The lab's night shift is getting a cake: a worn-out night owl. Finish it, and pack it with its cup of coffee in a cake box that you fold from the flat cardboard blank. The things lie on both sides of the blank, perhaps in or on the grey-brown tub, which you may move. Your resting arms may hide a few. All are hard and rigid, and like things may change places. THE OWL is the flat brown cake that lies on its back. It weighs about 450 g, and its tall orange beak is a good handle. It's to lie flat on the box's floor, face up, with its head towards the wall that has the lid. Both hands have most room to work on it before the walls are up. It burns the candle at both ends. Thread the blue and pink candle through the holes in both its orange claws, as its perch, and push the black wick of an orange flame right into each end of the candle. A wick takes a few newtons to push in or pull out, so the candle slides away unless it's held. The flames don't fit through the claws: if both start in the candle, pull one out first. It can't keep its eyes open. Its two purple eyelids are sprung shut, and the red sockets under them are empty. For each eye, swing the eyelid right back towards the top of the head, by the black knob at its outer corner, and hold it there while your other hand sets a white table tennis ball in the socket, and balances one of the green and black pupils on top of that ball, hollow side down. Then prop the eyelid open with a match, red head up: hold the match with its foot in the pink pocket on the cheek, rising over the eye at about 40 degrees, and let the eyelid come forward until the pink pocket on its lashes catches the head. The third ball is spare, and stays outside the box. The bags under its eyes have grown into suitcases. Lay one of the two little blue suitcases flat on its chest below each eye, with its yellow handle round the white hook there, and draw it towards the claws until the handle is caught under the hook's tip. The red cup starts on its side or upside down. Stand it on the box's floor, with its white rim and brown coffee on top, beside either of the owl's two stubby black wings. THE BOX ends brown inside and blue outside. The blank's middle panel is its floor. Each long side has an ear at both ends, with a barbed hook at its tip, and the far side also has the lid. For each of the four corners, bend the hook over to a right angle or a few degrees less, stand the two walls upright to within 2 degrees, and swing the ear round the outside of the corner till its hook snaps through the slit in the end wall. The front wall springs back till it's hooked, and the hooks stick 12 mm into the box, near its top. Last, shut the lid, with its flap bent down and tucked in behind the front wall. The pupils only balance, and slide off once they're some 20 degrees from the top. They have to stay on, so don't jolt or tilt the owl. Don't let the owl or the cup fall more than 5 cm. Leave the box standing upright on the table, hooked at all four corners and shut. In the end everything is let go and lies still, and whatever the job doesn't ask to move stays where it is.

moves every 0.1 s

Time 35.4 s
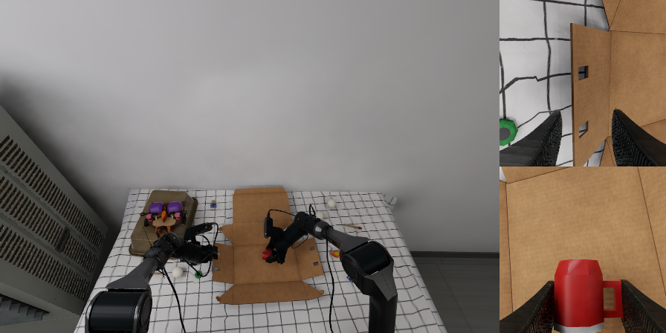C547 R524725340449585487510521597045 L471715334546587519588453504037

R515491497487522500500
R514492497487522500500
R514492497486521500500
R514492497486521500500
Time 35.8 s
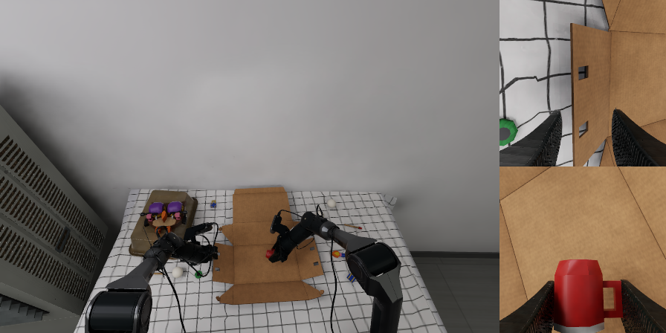C547 R528723340447584487533534588045 L471715334546587519588453504037

R514492496486521500500
R513492496487521500500
R512492495487521501500
R511492495486521501500
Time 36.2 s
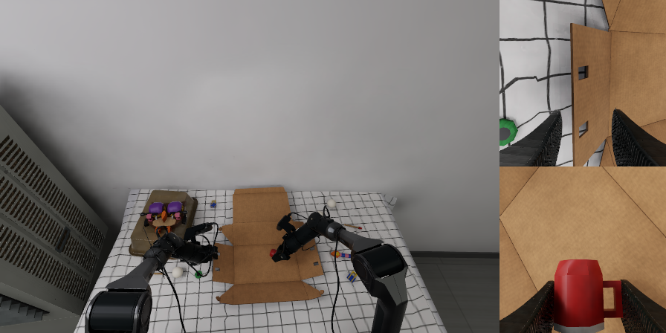C547 R532722339444582488551545573045 L471715334546587519588453504037

R511493496486521501500
R511493496486521501500
R511493495486520501500
R510493495486520501500
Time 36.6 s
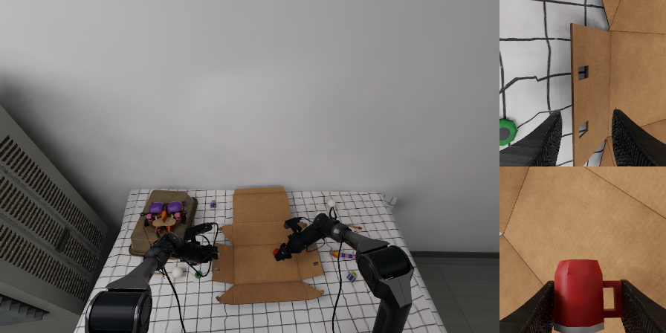C547 R535721339442580489566555552045 L471715334546587519588453504037

R509492495486520501500
R509493495485520501500
R509493495485520501500
R509493495485520501500
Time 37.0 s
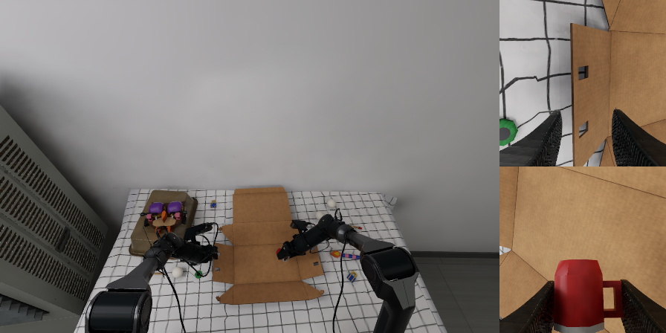C547 R538721338439579489574561527045 L471715334546587519588453504037

R508493495485520501500
R507493495485520501500
R507493495485520501500
R507494495485519501500
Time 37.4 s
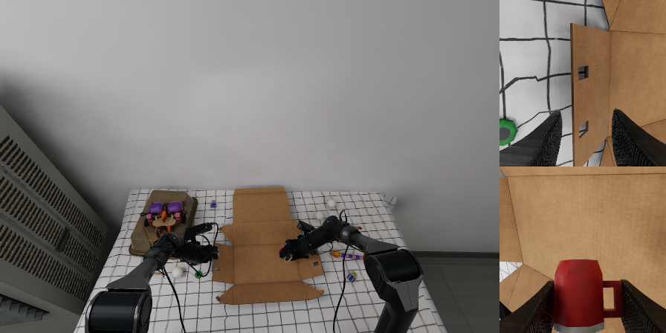C547 R540720337437577491577563501045 L471715334546587519588453504037

R505495495489513501500
R503495496494507502500
R501495496498503502500
R501495497
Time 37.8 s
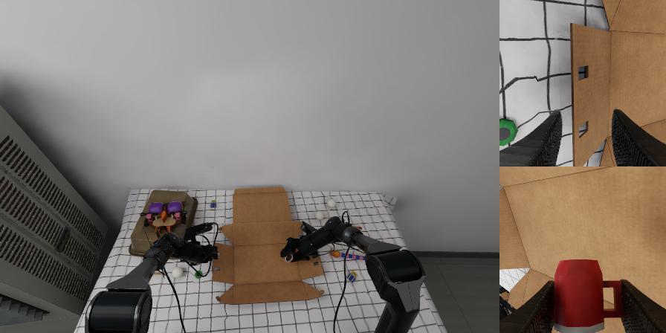C547 R541719336436576491577564490045 L471715334546587519588453504037

R501496497
R501496498
R502496498
R502496498
R502496498
R501496498
R501496498
R501496498
R501496498
R501496498
R501497498
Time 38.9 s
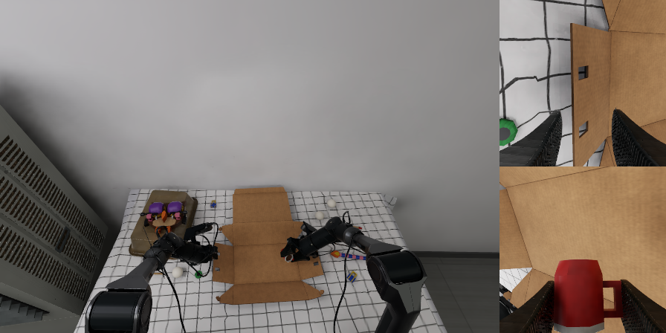C547 R541719336435576491576564490045 L471715334546587519588453504037

R501498498
hold
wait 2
R502499499495506500500
R503499499490512500500
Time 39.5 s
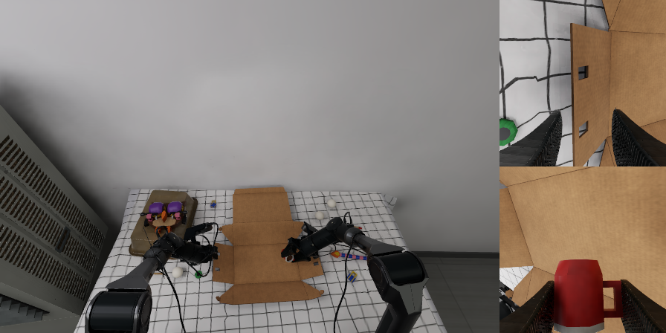C547 R542718336434575491575564487045 L471715334546587519588453504037

R504499498486516500500
R504499498484518500500
R504498498483519501500
R503498498483519501500
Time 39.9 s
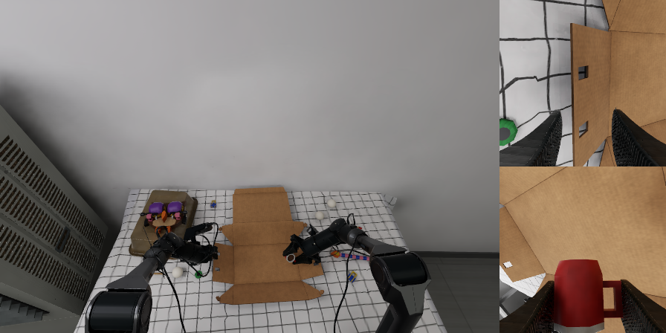C547 R543718335432573492570560462045 L471715334546587519588453504037

R503498498483519501500
R502499498483519501500
R502499498483518501500
R502499498483518501500
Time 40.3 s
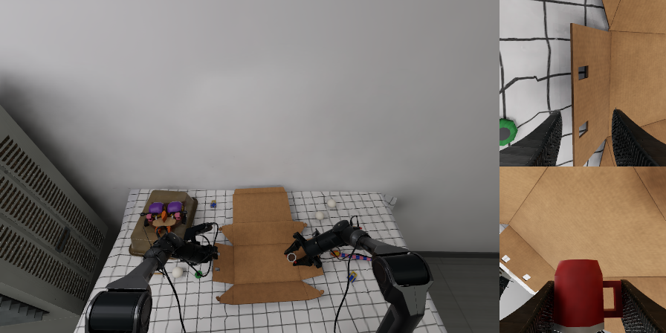C547 R544717334430571493559553439045 L471715334546587519588453504037

R502499498483518501500
R502499498482518501500
R501499499482518501500
R501499499482518501500
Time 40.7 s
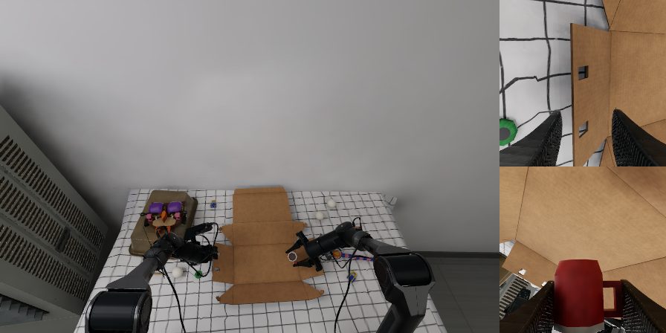C547 R545717334428569494545541420045 L471715334546587519588453504037

R501499498481518501500
R500500498481517502500
R500499498481517502500
R500499499481517502500
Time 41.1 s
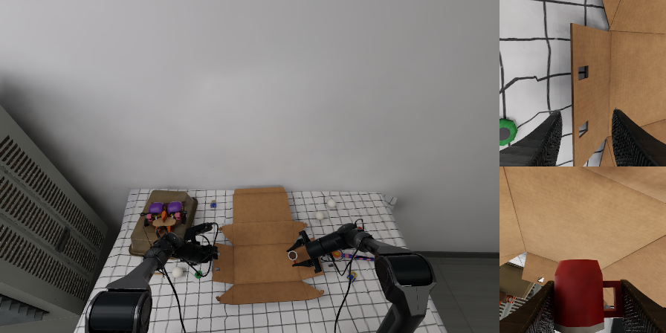C547 R545716334425566495528525407045 L471715334546587519588453504037

R500500499480517502500
R499500499480517502500
R499504499481515501500
R499509499483514501500
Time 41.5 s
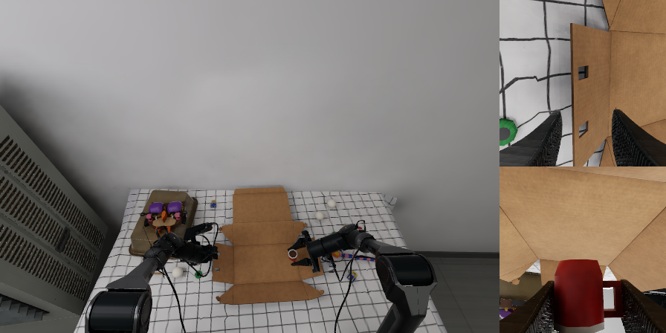C547 R545716334423564497511508401045 L471715334546587519588453504037

R499513499488509501500
R500514498492505500500
R501515499496503500500
R501515500497502499500
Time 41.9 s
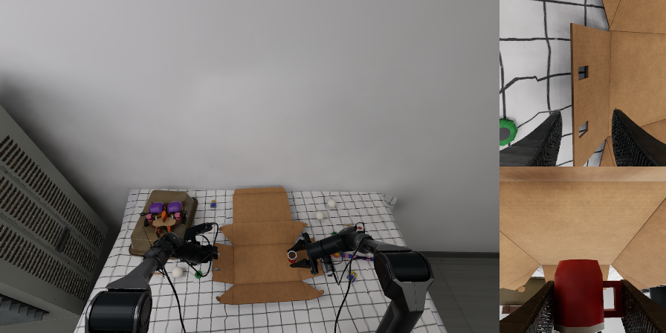C547 R544718333422562496506501400045 L471715334546587519588453504037

R501516501498502499500
R501515501
R501512500
R501510500
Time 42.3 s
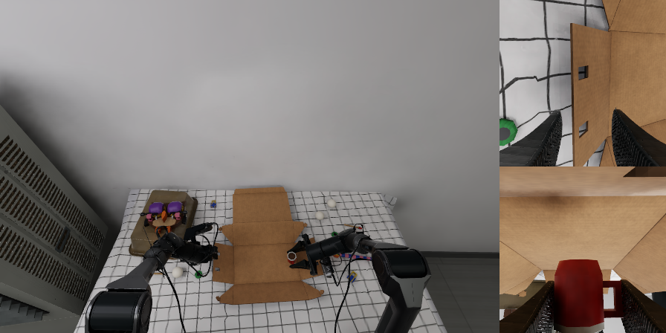C547 R544721333422562497505501400045 L471715334546587519588453504037

R501508500
R501507500
R501507500
R501507500
R501507500
R501507500
R501507500
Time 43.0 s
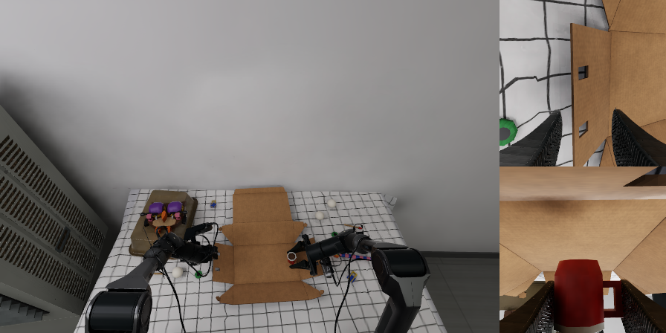C547 R544721333422562497505501400045 L471715334546587519588453504037

R501505500
R501503500
hold
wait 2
R501506500
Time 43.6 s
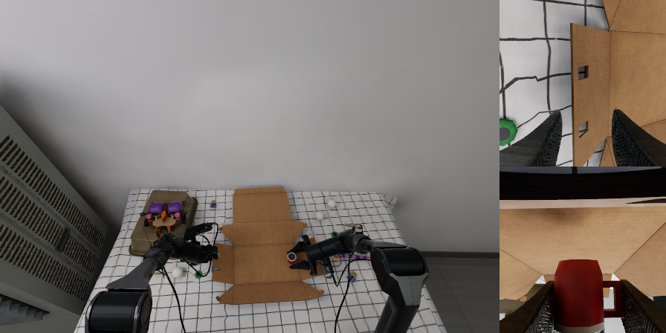C547 R545722333422563497504500400045 L471715334546587519588453504037

R502509501
R502509501
R502508502
R501508502
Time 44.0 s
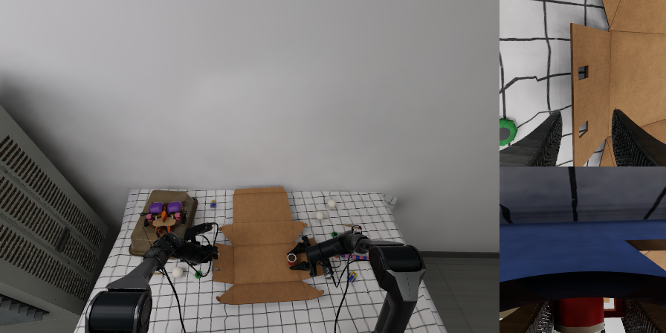C547 R545725334422563496504499400045 L471715334546587519588453504037

R501508501
R501508501
R501508501
R501506500
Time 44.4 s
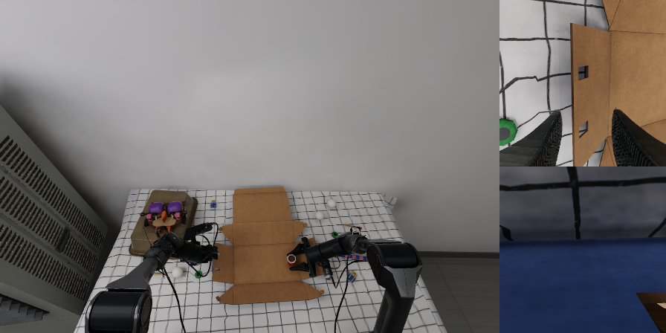C547 R545728334422563496504499400045 L471715334546587519588453504037

R500503500
hold
hold
hold
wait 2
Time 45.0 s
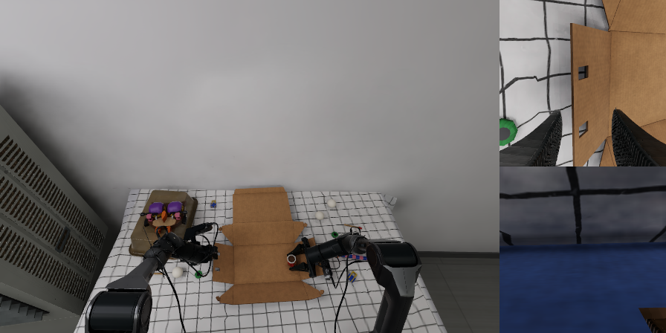C547 R545728334422563497504500400045 L471715334546587519588453504037

R500501500500500500514
R500501500500500500510
R500500500
hold
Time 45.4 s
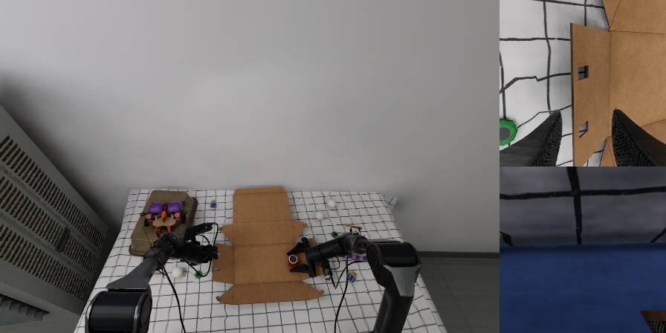C547 R545729334422563497504500400055 L471715334546587519588453504037

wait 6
R511492500
R521483501
R524479501505497499500
R521478501509493498500
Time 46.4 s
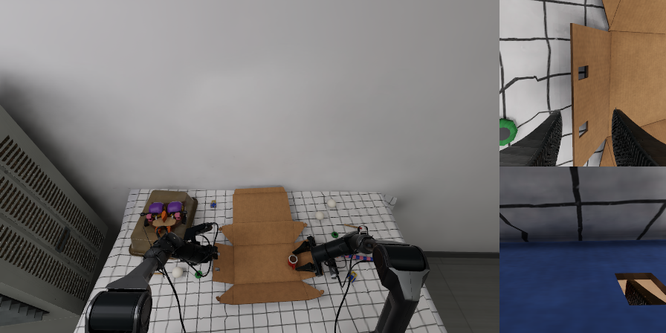C547 R551725334423564498504501400055 L471715334546587519588453504037

R515482502514490497500
R512485503518488496500
R510487503520486496500
R510489504521485495500
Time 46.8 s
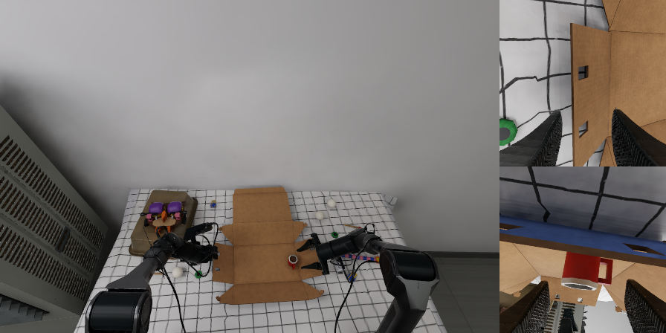C547 R555721334426567500516518403055 L471715334546587519588453504037

R511491504520485494500
R512491504520485493500
R513492504520485493500
R513492505521485493500
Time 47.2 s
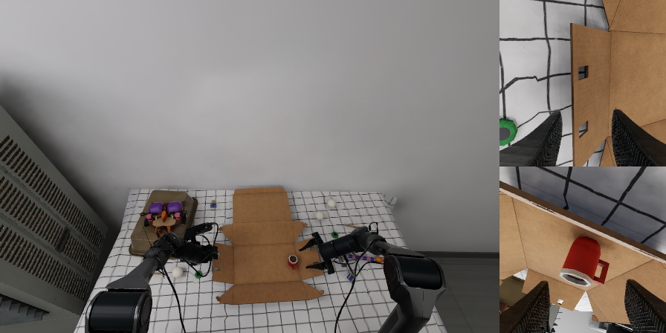C547 R558719335430571502533534412055 L471715334546587519588453504037

R513492506521485493495
R513493505520485493495
R513494504519485492492
R513494503519484492492
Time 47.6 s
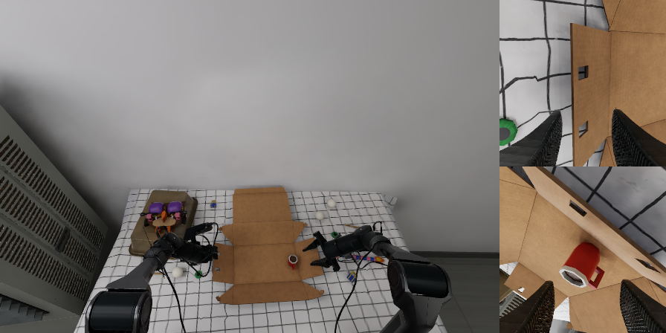C547 R562717336434575505549548427046 L471715334546587519588453504037

R513495503518484492492
R513495503518484492492
R513496503518484491494
R513496503518483491500
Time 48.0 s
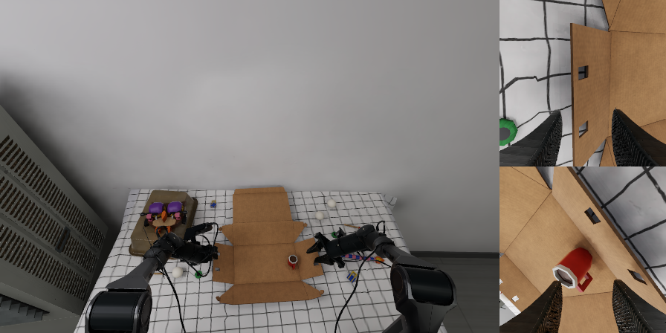C547 R565716336439579508564555446037 L471715334546587519588453504037

R514497502517483491500
R514497502516482491500
R514497502516482491500
R513497503516482490500
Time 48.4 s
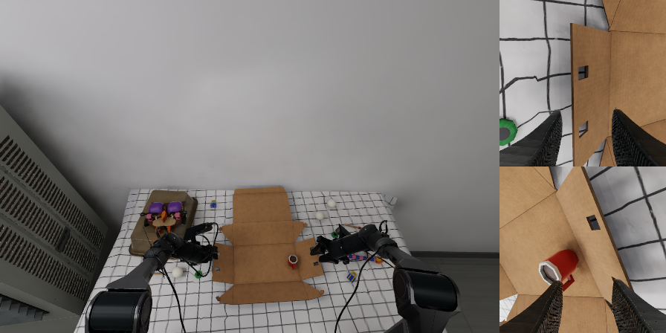C547 R569716336444583510577556468037 L471715334546587519588453504037

R510497503512488493500
R510498503511488493500
R510498503511487493500
R509498502510488493500
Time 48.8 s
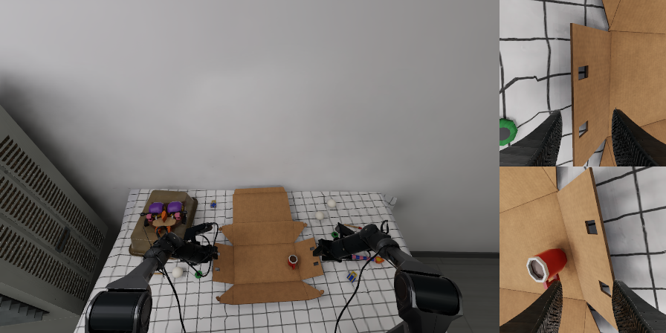C547 R571716336448585511583553484037 L471715334546587519588453504037

R510498503511487493500
R511498503512486492500
R509499503510488493500
R507498503507492495500
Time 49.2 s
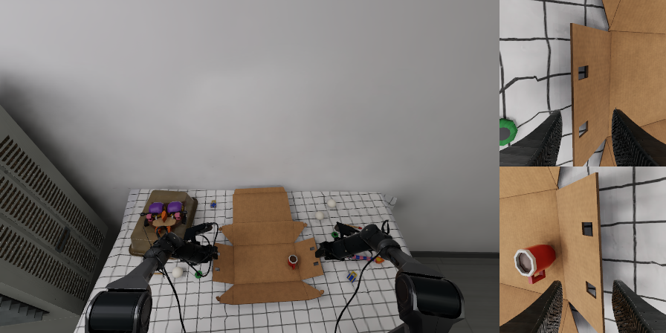C547 R573716336452587512588548500037 L471715334546587519588453504037

R504498502504496497500
R503497502503498498500
R503497503503499499500
R503497503503499499500
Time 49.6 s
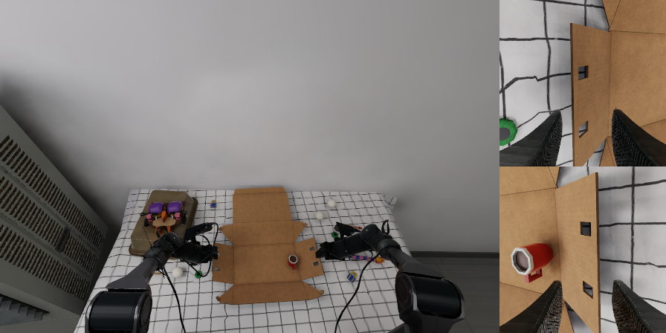C547 R573716336453587512588548502037 L471715334546587519588453504037

R502497503
R502497503
R502497502
R502497502
R502497502
R502497503
R501497503
R501498503
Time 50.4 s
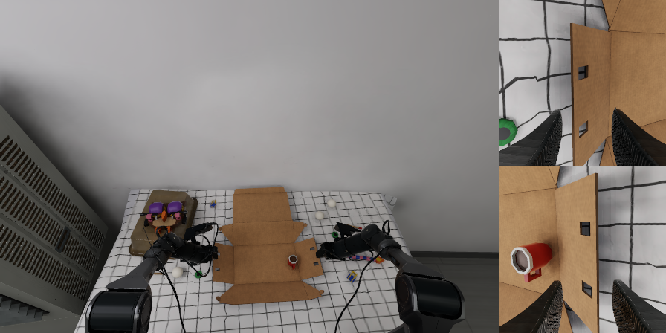C547 R574716336453587512588547503037 L471715334546587519588453504037

R501498502
R501498502
R501498502
R501498502
R501498502
R501498502
R501498502
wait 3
R496507503 L504507500
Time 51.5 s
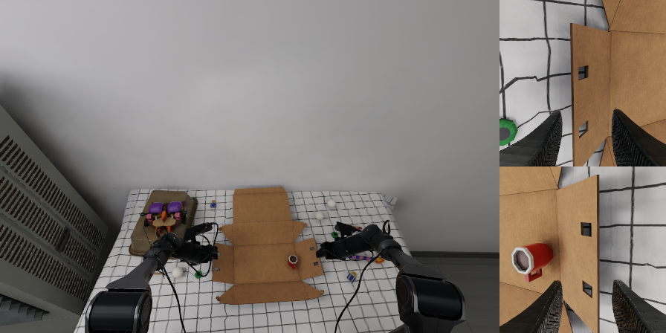C547 R574716337453587513588547504037 L471715334546587519588453504037

R491514505 L507515500499501500500
R488520506 L509521502
R485524505 L510524503
R485523504 L510522504
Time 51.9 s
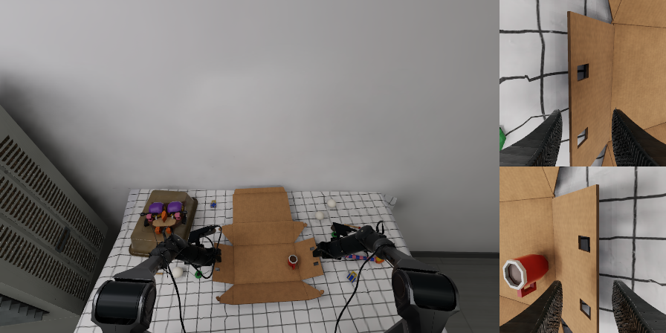C547 R571721339454587515589546504037 L474721333547587516587452505037

R485521504 L510520504
R486512502 L510510504
R486504500 L511502504
R485498498 L511496504
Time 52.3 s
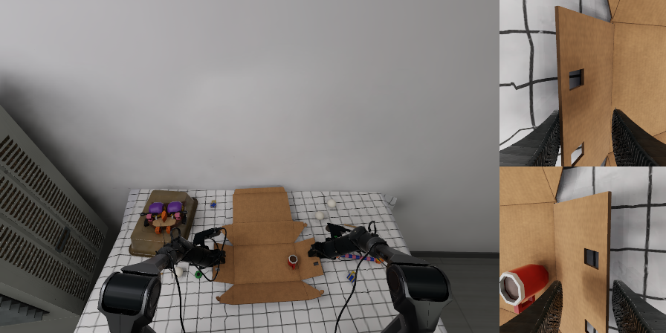C547 R568724340454588515589546505037 L478724334547587516588452504037

R484495498499501500500 L512494505501500502500
R484492499499501496500 L512490506502500506500
R481488498499500493500 L515486505502501508500
R479487496499499492500 L518483505502501510500
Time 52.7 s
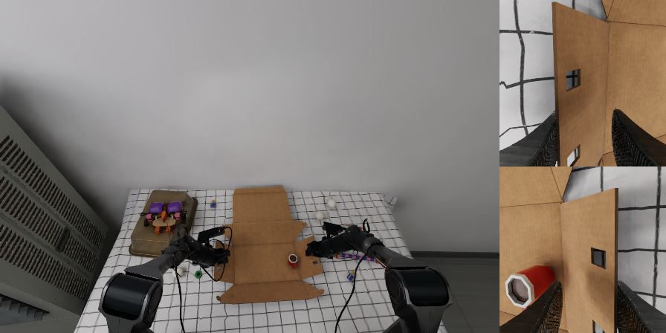C547 R565722341460590516592540503037 L480723334540590516591459506037

R478486496499499492500 L519482505502501510500
R477487496499499491500 L520484505502501510500
R477488497500500491500 L520485505502501510500
R477490497500500491500 L521485504501501509500
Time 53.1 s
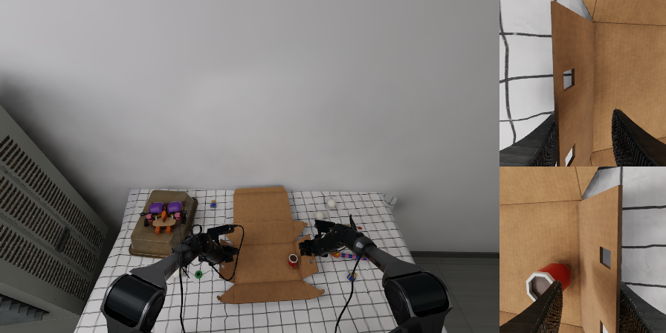C547 R560719340471594516596529504037 L485720334529594516595470505037

R477491497500500491500 L521486504501501509500
R476492497500500491500 L522488505501501510500
R476492497499500491500 L522490506502501510500
R476494498500500491500 L523492506502501510500
